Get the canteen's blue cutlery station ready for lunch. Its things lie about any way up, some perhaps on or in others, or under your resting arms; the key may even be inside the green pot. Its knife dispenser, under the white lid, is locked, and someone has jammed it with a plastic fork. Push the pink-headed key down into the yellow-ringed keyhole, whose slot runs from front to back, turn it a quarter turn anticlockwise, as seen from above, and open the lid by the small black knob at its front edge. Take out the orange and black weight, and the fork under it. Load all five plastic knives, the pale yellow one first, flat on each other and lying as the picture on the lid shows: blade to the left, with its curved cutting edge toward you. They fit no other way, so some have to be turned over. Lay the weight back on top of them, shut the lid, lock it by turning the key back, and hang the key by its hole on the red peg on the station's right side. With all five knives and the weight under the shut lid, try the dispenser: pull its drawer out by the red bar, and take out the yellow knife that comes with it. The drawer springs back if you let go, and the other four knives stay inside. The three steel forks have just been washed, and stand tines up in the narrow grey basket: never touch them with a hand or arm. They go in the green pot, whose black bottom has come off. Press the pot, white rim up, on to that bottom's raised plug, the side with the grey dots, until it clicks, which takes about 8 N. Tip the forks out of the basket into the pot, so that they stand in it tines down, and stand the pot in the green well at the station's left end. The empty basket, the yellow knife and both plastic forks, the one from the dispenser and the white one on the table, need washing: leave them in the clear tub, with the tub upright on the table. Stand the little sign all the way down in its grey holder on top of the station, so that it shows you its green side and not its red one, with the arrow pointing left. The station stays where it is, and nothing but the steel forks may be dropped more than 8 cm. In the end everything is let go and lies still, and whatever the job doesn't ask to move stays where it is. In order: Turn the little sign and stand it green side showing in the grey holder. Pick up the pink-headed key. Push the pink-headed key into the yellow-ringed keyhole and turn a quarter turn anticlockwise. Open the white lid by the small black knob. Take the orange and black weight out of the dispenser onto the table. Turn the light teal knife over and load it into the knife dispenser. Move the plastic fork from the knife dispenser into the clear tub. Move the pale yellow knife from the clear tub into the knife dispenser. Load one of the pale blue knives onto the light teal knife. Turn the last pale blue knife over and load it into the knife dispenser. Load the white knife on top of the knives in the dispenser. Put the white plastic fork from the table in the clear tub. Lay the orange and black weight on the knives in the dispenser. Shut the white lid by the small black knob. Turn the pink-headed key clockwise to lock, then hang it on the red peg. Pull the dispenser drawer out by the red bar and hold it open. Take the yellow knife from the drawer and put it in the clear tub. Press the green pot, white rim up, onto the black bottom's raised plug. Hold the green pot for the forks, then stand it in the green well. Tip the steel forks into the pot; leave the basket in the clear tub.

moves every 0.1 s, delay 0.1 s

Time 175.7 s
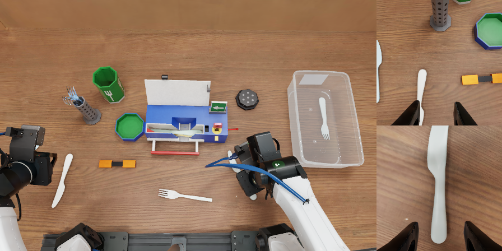C570 R544702280494600508588501548040 L411667288504583555600500493030

L503502499502502499500
L504501500502502499500
L504501500502502499500
L504501500502502499500
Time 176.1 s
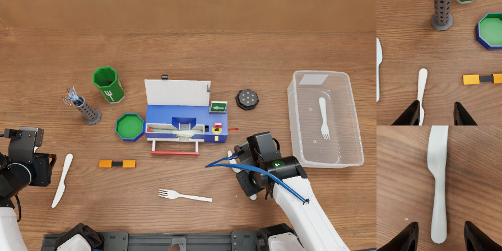C570 R544702280494600508588501548040 L411667288504583555600499493030

L504501500502502499500
L504501500
L503500501
L501500500
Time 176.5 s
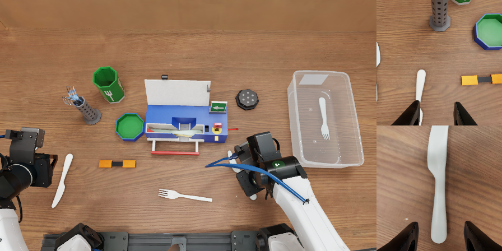C570 R544702280494600508588501548040 L412668288505582557600499492030

hold
hold
hold
R500511499
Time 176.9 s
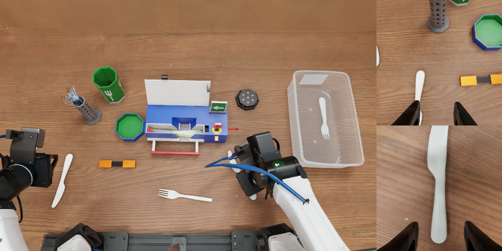C570 R544702280494600508588501548040 L412668288506582557600499491030

R500520498
R501521496
R501519495498500499500
R500517498
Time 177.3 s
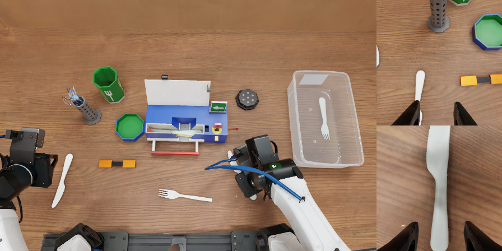C570 R544707280494600508588501548040 L412668288506582557600499492030

R501517498
R501514497
R501511498
R501510499
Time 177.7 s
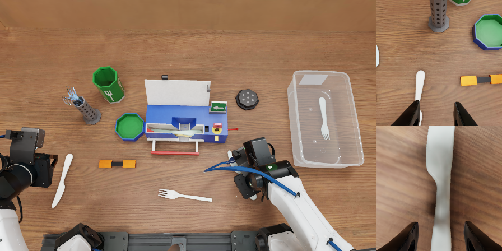C570 R543711279494600507588502548040 L412668288506582557600499492030

R501511499
R502511499
R502510498
R501507499
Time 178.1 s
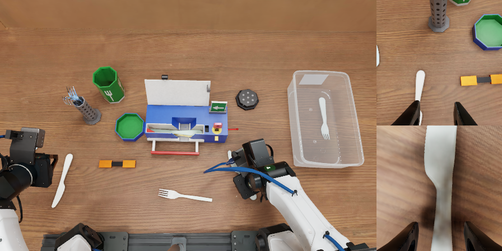C570 R543714280494600507588502548040 L412668288506582557600499492030

R501505499
R501503500
R502502499
R501502499
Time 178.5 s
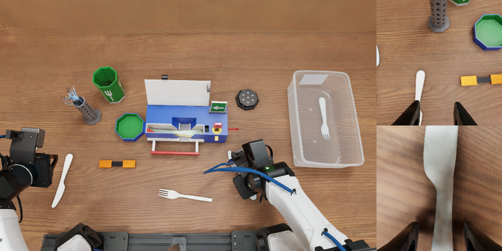C570 R544715279494600507588502548040 L412668288506582557600499492030

R501502500
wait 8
R501502500500501499494
R501502499500501499494
R501502499500501499489
R502502499500500499489
R502502498499500499489
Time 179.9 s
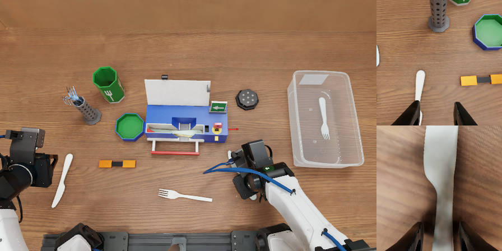C570 R543715280494600508588502548029 L412668288506582557600499492030

R503502498499500499489
R502502498499500499489
R502502498499500499490
R502502498499500499491
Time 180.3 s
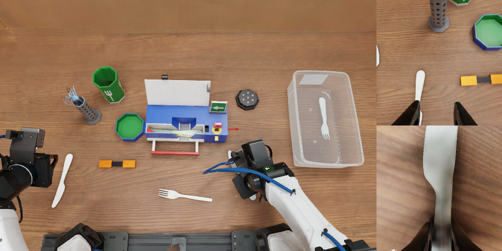C570 R543715280494600508588501548017 L412668288506582557600499492030

R502502498499500499494
R502502498499500499494
R501486497499500500504
R500471497
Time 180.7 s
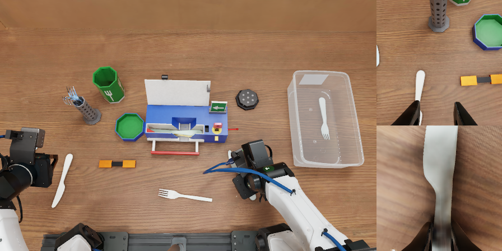C570 R543715279495600507588501548017 L412668288506582557600499492030

R489457499502499500500
R474446511509498502500
R458442514511497502500
R450443511511499502500
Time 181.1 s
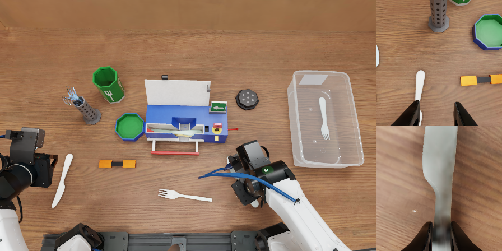C570 R541706274499600501585501552017 L412668288506582557600499492030

R447448517512498501500
R448453523513497499500
R455461528513494496500
R461466531515491495500
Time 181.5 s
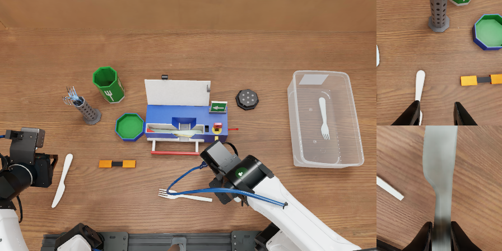C570 R524693276502600510579493561017 L412668288506582557600499492030

R475474525512493497500
R478476524512491496500
R477475526513487495500
R474475528515483493500
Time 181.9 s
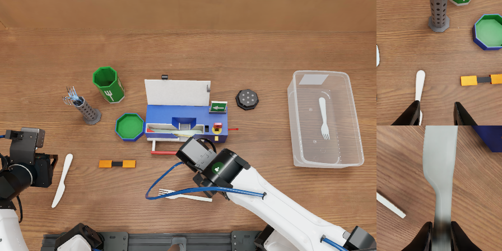C570 R516688283508598520571481567017 L412668288506582557600499492030

R475475529515481492500
R476477530516480492500
R477477532516479492500
R479479532516479491500
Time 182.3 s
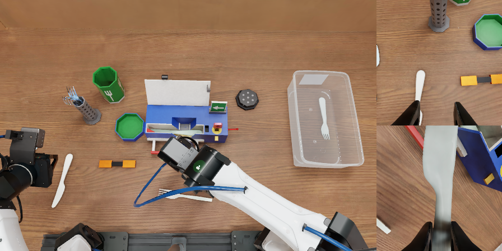C570 R510686289513593533555465576017 L412668288506582557600499492030

R480479532516478491500
R482481532515478490500
R484482532515478489500
R486485533514478488500
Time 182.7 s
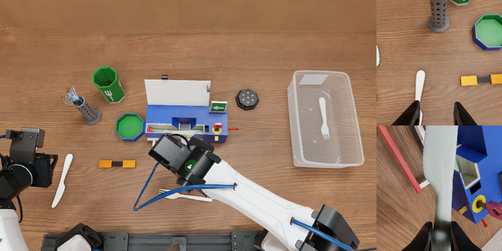C570 R505684298513586549536450579017 L412668288506582557600499492030

R489488533514478487500
R494494533512478485500
R499499532511479483500
R503500522507485485500
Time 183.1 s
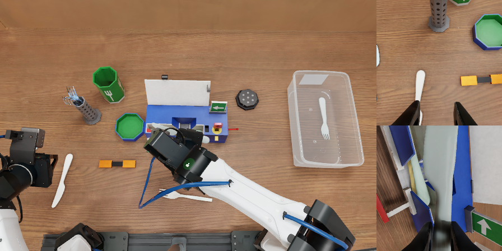C570 R499683309507576565515435574017 L412668288506582557600499492030

R502501518506486486500
R499501518506487489500
R499501519506488490500
R500505512503491491500
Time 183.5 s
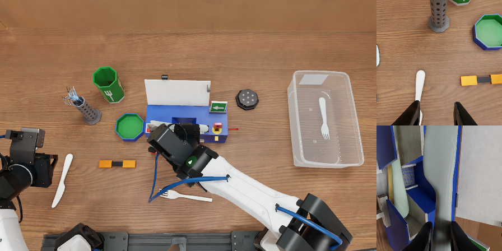C570 R498684315505569572498428569017 L412668288506582557600499492030

R499505506501494494500
R498505503501497496500
R497504503
R497504503
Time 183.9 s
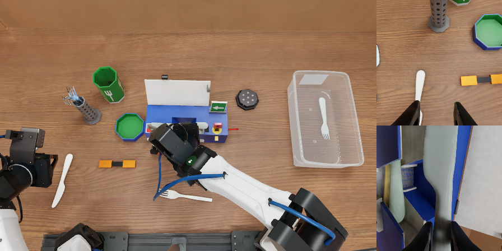C570 R498688317505568573489428568017 L412668288506582557600499492030

R496503502
R496502502
R496499502
R496497501
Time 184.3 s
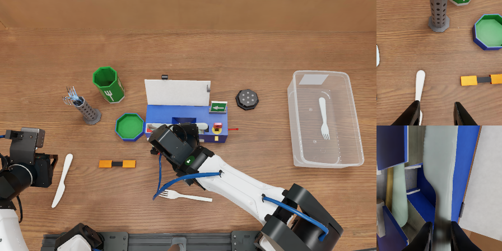C570 R499690317506568573489428568017 L412668288506582557600499492030

R496495501
R495495501
R496495501
R496495502
R497496502
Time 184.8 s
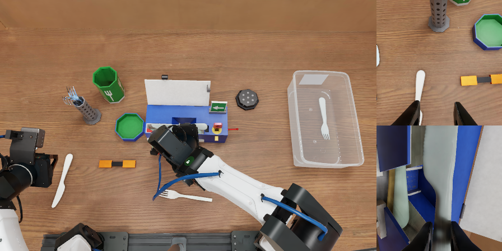C570 R498690317506568573488427568017 L412668288506582557600499492030

R497496502
R497496502
R498496502
R498496501
R498496501
R498496502
R498496502
R498497501
R499498501
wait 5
R499506498
R497512497
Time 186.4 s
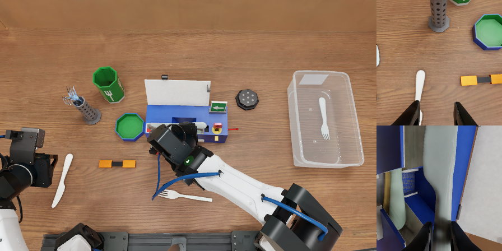C570 R497690317505567574489427567017 L412668288506582557600499492030

R496518497
R499525496498500497500
R502529495497501497500
R504530494497501497500
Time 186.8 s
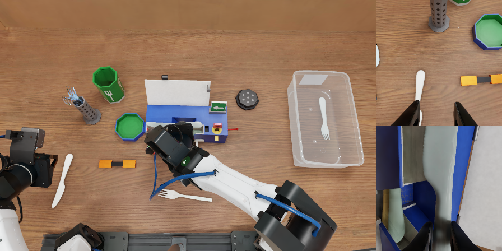C570 R494691318503566575490425566017 L412668288506582557600499492030

R506530493497501497500
R507530492497501496500
R508527491495501496500
R510527490492501495500
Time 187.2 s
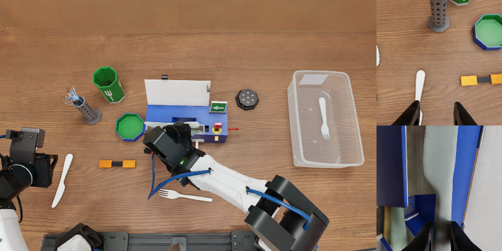C570 R492694319502564577492424564017 L412668288506582557600499492030

R510528490484500497500
R509528491477500498500
R505528492473499501500
R504529492471500503500
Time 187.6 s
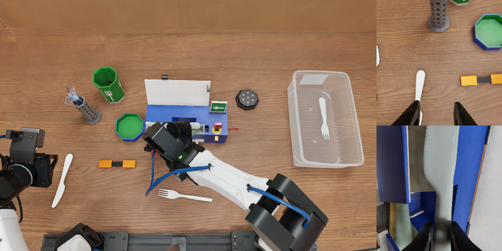C570 R493694319503572569493431572017 L412668288506582557600499492030

R503530491469500504500
R502530490469500504500
R502529489469500505500
R502528489469500505500
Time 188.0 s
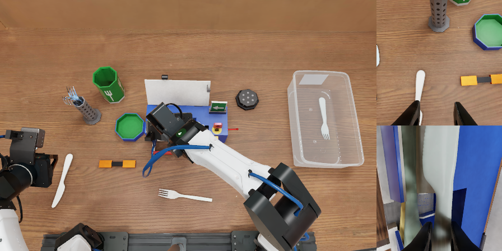C570 R493696320501587549497451587017 L412668288506582557600499492030

R502527489469500505500
R502529488469500505500
R502530488468501506500
R502531488467501506500
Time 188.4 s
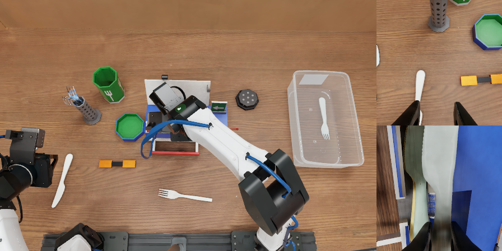C570 R494695320498597525499475597017 L412668288506582557600499492030

R502534487474501505500
R502536487482501503500
R502536486487500501500
R503536486488500499500
